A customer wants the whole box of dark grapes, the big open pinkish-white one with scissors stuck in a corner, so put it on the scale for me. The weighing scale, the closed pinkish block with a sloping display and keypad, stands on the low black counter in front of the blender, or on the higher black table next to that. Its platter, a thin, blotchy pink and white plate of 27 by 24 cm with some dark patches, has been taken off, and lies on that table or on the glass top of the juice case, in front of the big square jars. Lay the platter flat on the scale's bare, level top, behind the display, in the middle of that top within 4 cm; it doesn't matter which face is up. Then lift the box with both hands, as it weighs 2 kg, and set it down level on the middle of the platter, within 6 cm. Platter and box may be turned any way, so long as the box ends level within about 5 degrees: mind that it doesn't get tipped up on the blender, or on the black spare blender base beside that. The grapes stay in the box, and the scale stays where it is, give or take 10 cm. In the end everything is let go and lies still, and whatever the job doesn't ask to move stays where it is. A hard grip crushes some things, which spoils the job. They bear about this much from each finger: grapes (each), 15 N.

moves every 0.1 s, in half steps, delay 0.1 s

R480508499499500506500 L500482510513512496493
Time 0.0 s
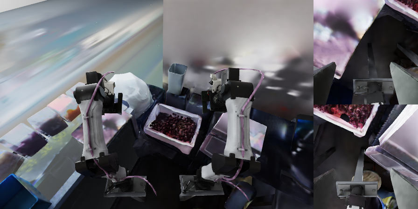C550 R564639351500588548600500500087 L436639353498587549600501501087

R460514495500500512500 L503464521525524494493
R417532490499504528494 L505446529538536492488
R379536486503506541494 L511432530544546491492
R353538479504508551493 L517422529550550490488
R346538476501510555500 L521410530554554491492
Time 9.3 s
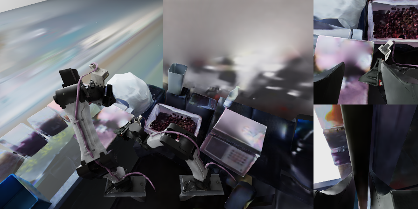C550 R426684349417525550521597487019 L437621363534557574591499458058

R521372497505502507490
R548370526508508512490
R580368556510514516490
R613382586510522514485
R637400604508530513487
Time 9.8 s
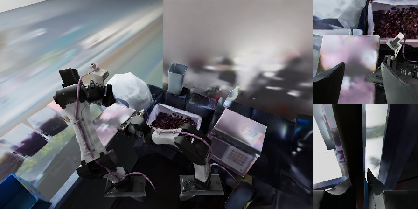C550 R434672351419530550525595484013 L437621363534557574591499458058

R647398604510534516487
R646394594511532516487
R648394576513528518490
R649396566517526519490
R665400570519534517490
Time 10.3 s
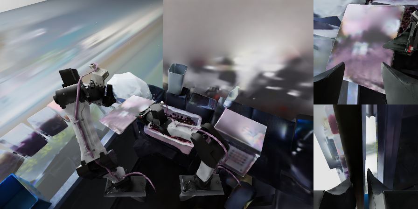C550 R462669370430534563524594475013 L437621363534557574591499458058

R673402572522538516490
R669402555524536514490
R660404535526530515490
R654402516526524515490
R651402505528522513490
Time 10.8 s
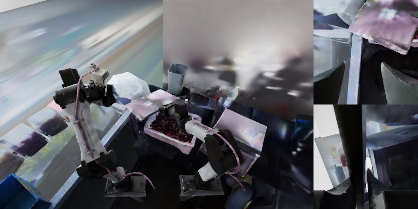C550 R499669385451536579517593468013 L437621363534557574591499458058

R651402493529522511490
R650406487529522509490
R648410476527522507490
R645414468528522505490
R641418457528522501490
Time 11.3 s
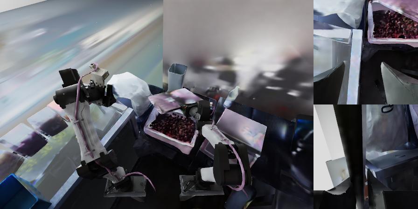C550 R534666386470534589506594466013 L437621363534557574591499458058

R639418448529522499490
R632422437529522497490
R627424430527522496490
R621428421525524494490
R614430414524524492490
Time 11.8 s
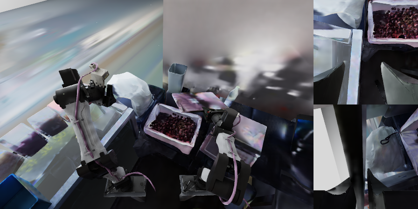C550 R569664376495533594496594467013 L437621363534557574591499458058

R606432402524524490490
R600434397523524486490
R585440393521522485490
R573446393519520483490
R554454396517518483490
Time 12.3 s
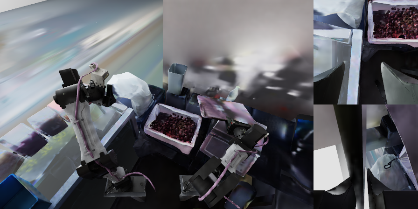C550 R598663355523531592485595471013 L437621363534557574591499459058

R542460397517516483490
R530470408515512482490
R522480417513508482490
R500496451511498482490
R485508481511490482490
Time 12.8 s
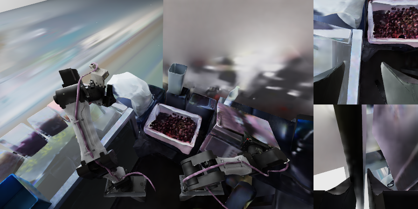C550 R613665333545529585480595477013 L437621363534557574591499459058

R475496502511484484490
R475484506510484489490
R481468505508488487490
R483464505509488485490
R485464504509490485490
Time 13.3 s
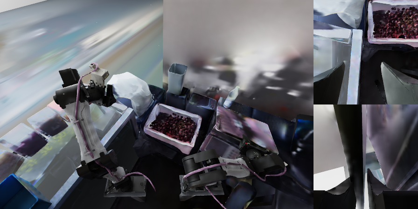C550 R612670331544528585482596478013 L437621363534557574591499459058

R485464504509490485490
R485466504508490487490
R487474504506492491490
R491484503505496495490
R498492502
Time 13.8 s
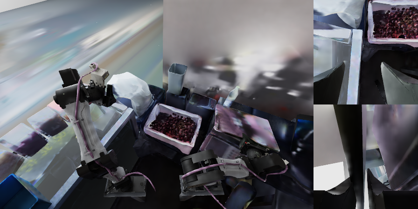C550 R611666332541523588489597480013 L437621363534557574591499459058

hold
R502504498
R502504498
R502504498
R502504498
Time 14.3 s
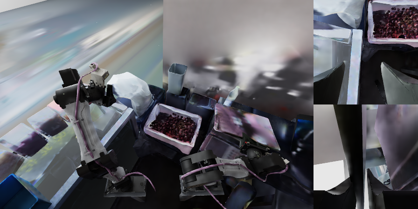C550 R610665332541521589490598481013 L437621363534557574591499459058

R502502498
hold
hold
hold
hold
hold
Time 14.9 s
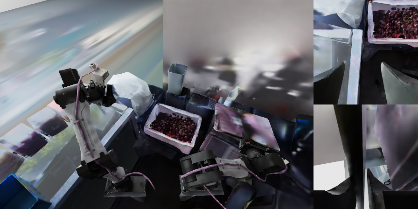C550 R610666332541521588489598481013 L437621363534557574591499459058

hold
hold
hold
R500518500
R500536500
R500552500498498502490
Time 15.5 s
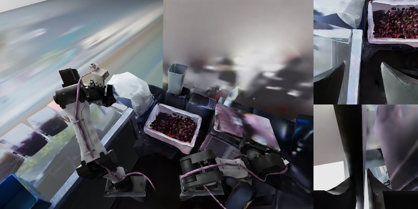C550 R610666332542521588491598481013 L437621363534557574591499459058

R502562500497498508490
R500566502497498508490
R500564502
R498560502
R498560502497500506490
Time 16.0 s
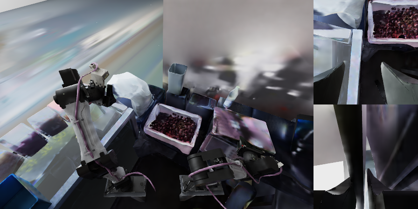C550 R611675332542520588491598482013 L437621363534557574591499459058

R494566499495500507490
R494572499492502509490
R496562501482502513514
R497552504471504517506
R503530507465504512513
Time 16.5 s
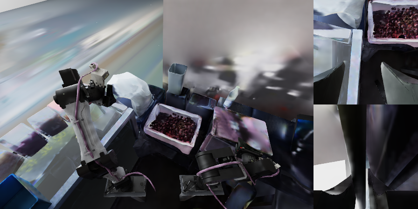C550 R610682332540524588484597481019 L437621363534557574591499459058

R519490509466500494506
R523488510466500494516
R523492508464500496511
R516498490473500493506
R506498475482500489500
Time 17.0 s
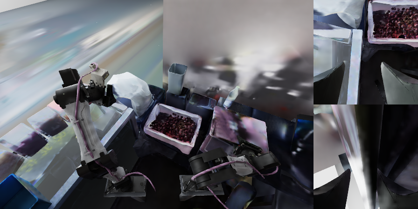C550 R609682333535544582474589463040 L437621363534557574591499459058

R496502465489500490500
R492502460493500493500
R486502461495496495500
R482502464497494495500
R487498480499492494500
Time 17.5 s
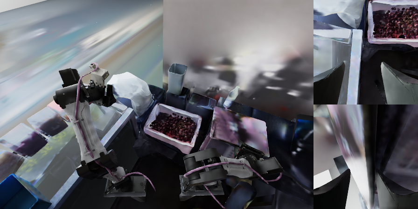C550 R608682326538548579474588459040 L437621363534557574591499459058

R493502491497492493500
R496508497496494497500
R496512497496496501500
R498512498495498503500
R498514498493498503500
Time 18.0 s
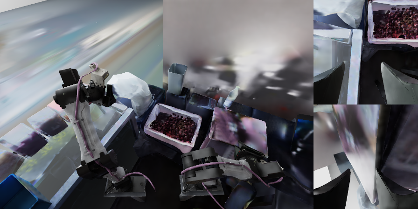C550 R606680324538545581479589460040 L437621363534557574591499459058

R500512498
R502510498
R502510498
R502508498
R502506498
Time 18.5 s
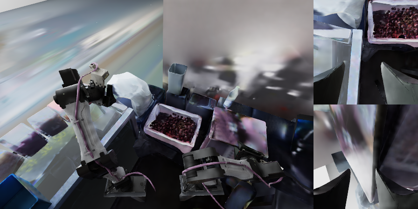C550 R606681324537547580479588458040 L437621363534557574591499459058

hold
hold
hold
hold
R491482503497494495500 L509512510
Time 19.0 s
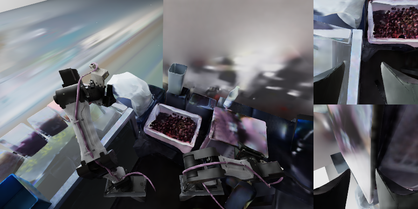C550 R607682323537548579478588457040 L437621363534557574591499459058

R483464505491490490500 L517524517
R469434517481478470500 L537554535
R454412531473466455500 L555576544494500499500
R442430557465456443500 L563588547490496498500
R435462574460452438500 L561594549488494500500
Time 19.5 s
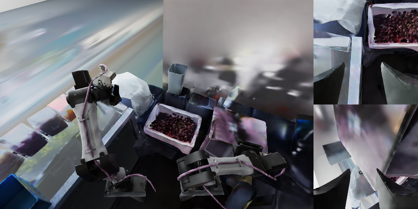C550 R599671328531553579493584447040 L442628372536555575590501456058

R429494583453454441506 L559596548490492500500
R435506582451462443506 L556594550489492502500
R446508580451466439506 L556598550489490502500
R454510579450470437500 L555602556489492502500
R458510580450470435505 L553614558486492502500
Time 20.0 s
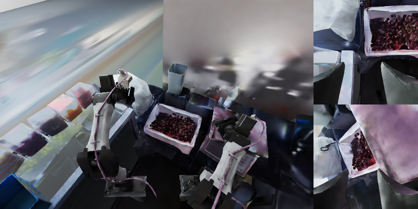C550 R578667349517564575550560437046 L456644384536556575590502456058

R461504585455470432500 L553618558486492502500
R468508584459470432500 L554616556486492502500
R470512582462470435500 L554614552488492502500
R484536570469474446500 L547616548489494504500
R495556564475478453500 L543620546489494504500
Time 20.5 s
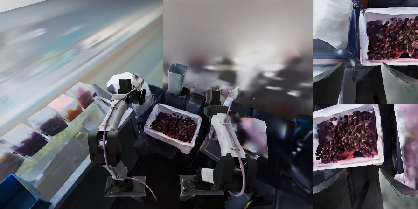C550 R564670368523577559583516447050 L469663399535558573590500457058

R514588549485486467500 L536626540489494504500
R523608542492492476500 L532630536489496504500
R533640522490498486500 L524636528489496504500
R536668506485500491500 L518638523489496504500
R538678500485502495500 L513644516489498502500
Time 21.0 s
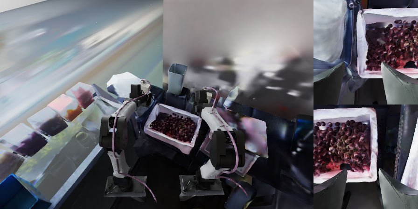C550 R565688382530575559589500455050 L475684410534560573591500458058

R541676499486502498500 L510646514491498503500
R533666495486500498500 L507648509491498503500
R528660489486500500500 L505650505489498504500
R521640481488498502500 L504646503489500504500
R520624475489500502500 L502640500491500505500
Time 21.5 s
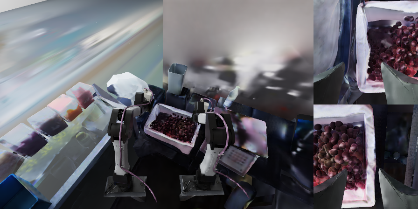C550 R572719388533575557589496454050 L477710417533560573591500459058

R517612472491500503500 L500628498493500503500
R515608472491500503500 L496618497495500503500
R512592467489500504500 L494610497
R508574467489500504500 L494604497
R505546472493500503500 L496580499
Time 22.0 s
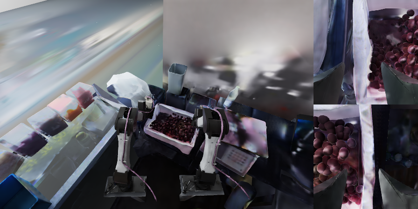C550 R576738388532576556589496455050 L477734418533562571591499459058

R502528476 L497556506
R500520476 L498522514
R500520476493500503500 L497504516
R500520476495502503500 L496498512
R500520476 L496500510
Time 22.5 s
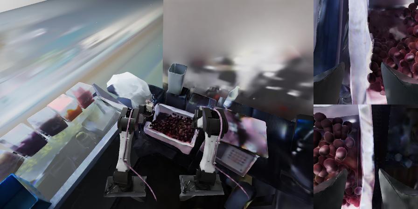C550 R576740388532576556589496455050 L477743417533564570591499459058

R500518476 L497502508
R499514484 L497504506
R499506494 L498506502
hold
hold
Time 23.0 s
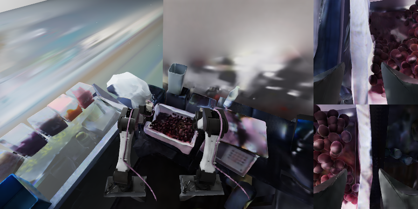C550 R576743385531578554589495455050 L476743418533563570591500458058

hold
hold
hold
hold
R500510498 L503512517505498497500
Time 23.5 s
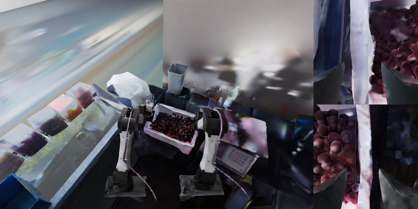C550 R576743385531578554589496455050 L476743418533563570591500458058

R501520496500498498500 L508526534511498494500
R499538492 L509540532509498493495
R500550490500498498500 L509548520505498493495
R500552490 L507546507501498494500
R499550492 L506540503
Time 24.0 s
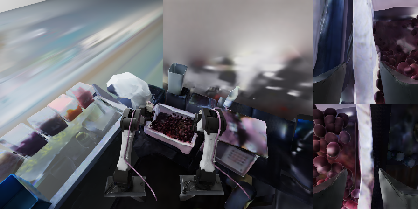C550 R576749385532576556589497455050 L477749424533556576591502458054

R501544496 L504540499
R502540502 L504538499
R503522509 L505528497
R502504514 L505514495
R504490523 L504500499
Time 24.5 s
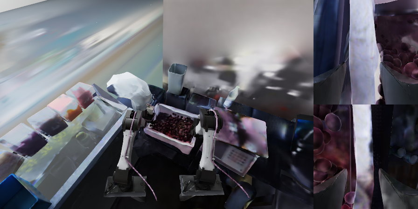C550 R576759381531578554589495455050 L477757424533557575591502458054

R504488525505498497500 L506496501
R504488523 L504496501
R504488525505498497500 L504496499
R503490517 L504496499
R503494509 L504498499
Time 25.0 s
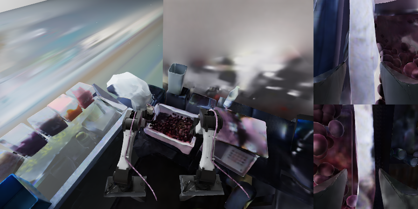C550 R576758383531577555589496455050 L477757424533557576591501459054

R501496504 L504498499
R501496504 L504498499
hold
hold
hold
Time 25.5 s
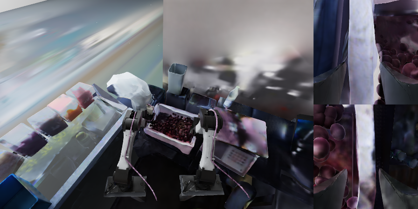C550 R576758384532577556589496455050 L478757424534556575591500459054

R500498500500500500460 L502498500500500500460
R500498500500500500460 L500498500500500500460
R500498502502500500466 L500498500500500500464
R498498502502500500472 L500498500500500500474
R498498502502500500472 L500498500500500500474
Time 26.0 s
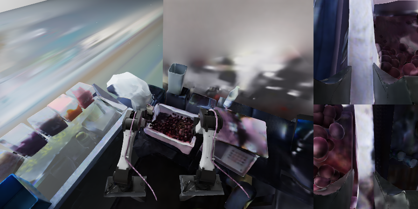C550 R577758384532577555589495455028 L478757424534556575591499460027

R498498502502500500472 L500498500500500502474
R498480502 L500480500
R498460502 L500460500
R500442502 L498442500
R501424504 L498424502
R504426515509498495490 L498426510508502501490
R507428530513498492490 L503426521512502500490
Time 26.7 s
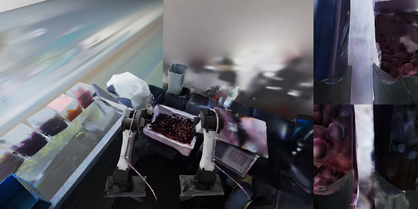C550 R575757379529582550589495455028 L477757421533561572592497460027

R510434538517498493490 L503426529516502501490
R512434538517498493490 L503426531516502501490
R512434538517498493490 L503426531516502501490
R510434538517498493490 L503426531516502501490
R509438540517498493490 L503428533516502501490
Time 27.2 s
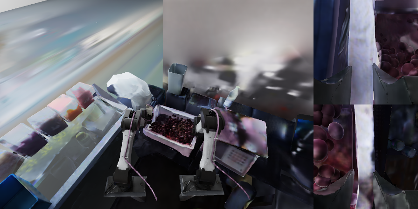C550 R575756378529582549589495455028 L477757420533562571592496461027

R509444542517500493490 L504430535518502503490
R509454540517500495490 L504434537518502503490
R511464532513502494490 L503446531516502503490
R509480520509502495490 L503466521512504504490
R509492510503502496490 L502488511506504503490
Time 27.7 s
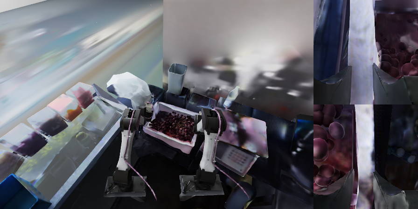C550 R576749383529579554590497456028 L477749423533558574592497461027

R508500503 L503498505
R508500503 L503500505
R508500503 L503500505
R508500503 L503500505
R508500503 L503500505
R506500503 L501500504
R506500503 L501500504
R506500503 L501500504
R506500503 L501500504
R506500503 L501498504
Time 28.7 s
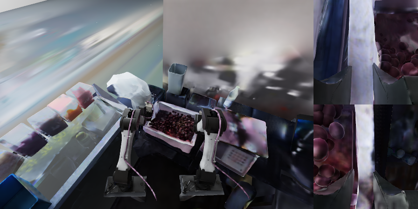C550 R576749383529578555590497456028 L477748423533557575592498460027

R504500501
R504502499
R505504497 L500504498
R503504496 L500504498
R503504496 L500506498
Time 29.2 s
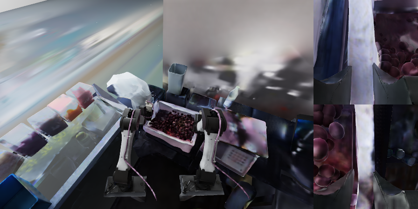C550 R576748384530578555590497456028 L477748424534557575591499459027

R502486498 L500488498
R500468498 L503470496
R500424500 L502426498
R501378508507502497490 L501376504
R503344521512500498490 L499332516512496500490
R502332527516500499490 L497314520516496499490
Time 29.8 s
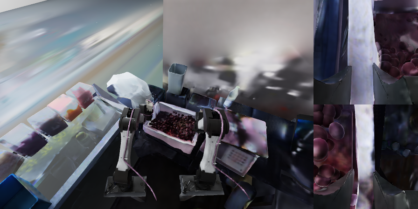C550 R576740380531581549589493455028 L478742422535562571591497458027

R500340522512500498490 L494328509512496500490
R498356512508498499490 L492348501506494499490
R499364508 L492362497502494500490
R498360510506498499490 L493358503504494499490
R500346522512498500490 L495340515511494498490
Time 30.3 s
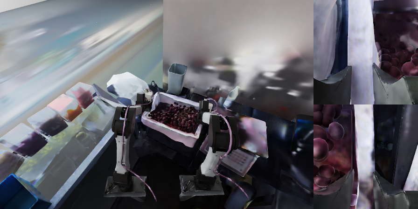C550 R576712381531581549589493455028 L478713422535561571591498458027

R501332531518498499490 L496320524514494498490
R501324533520498499490 L496308526517494497490
R499324528520498499490 L494310523517494497490
R498330524516498499490 L493316517517494497490
R499336520514498498490 L494324513514494498490
